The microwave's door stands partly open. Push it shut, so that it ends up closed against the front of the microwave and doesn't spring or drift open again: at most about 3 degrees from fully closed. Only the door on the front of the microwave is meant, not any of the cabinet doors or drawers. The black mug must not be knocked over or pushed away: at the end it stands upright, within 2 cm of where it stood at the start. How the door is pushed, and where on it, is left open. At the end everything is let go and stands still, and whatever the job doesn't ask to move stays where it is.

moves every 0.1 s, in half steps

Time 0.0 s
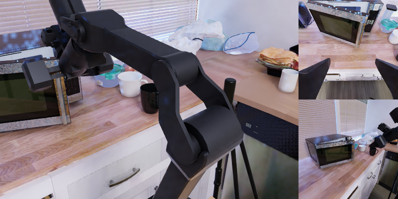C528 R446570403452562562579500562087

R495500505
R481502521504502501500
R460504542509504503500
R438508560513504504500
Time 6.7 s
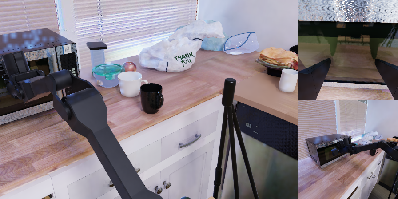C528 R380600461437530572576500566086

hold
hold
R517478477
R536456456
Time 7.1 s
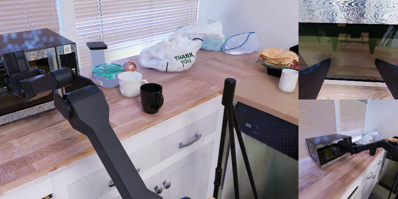C528 R382597458437530572575500566086

R549440434
R555432425
R553434425
R550438432
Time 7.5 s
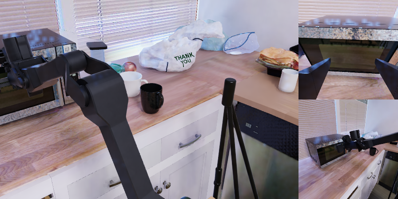C528 R392583444437529572575500566086

R528466459
R510490486
hold
R500506500
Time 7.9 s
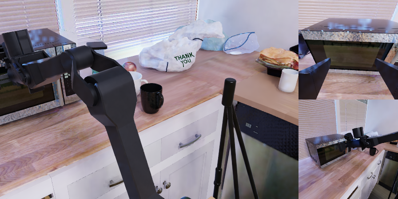C528 R395580441437529572575500566086

hold
hold
hold
hold
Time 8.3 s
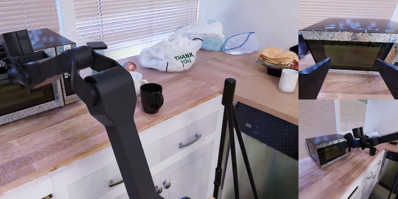C528 R395580441437529572575500566086

hold
hold
hold
hold
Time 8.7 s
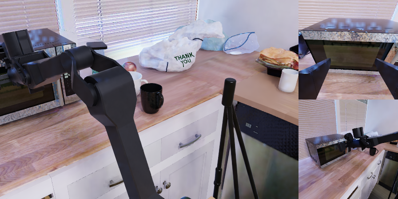C528 R395580441437529572575500566086

hold
hold
hold
hold
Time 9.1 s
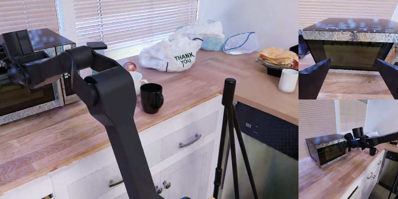C528 R395580441437529572575500566086

done
